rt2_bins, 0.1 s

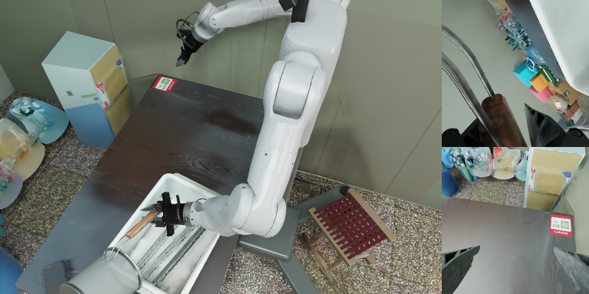R 515 -265 359, 57 9 -81, 14 -99 -1, 82. L 376 392 264, 95 17 -25, -30 60 -74, 23. Camera -41 822 1327, 20 -58 -79, -95 -33 0

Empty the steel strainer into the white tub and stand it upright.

0 128 128 128 128 128 128 1 130 131 129 127 128 127 255
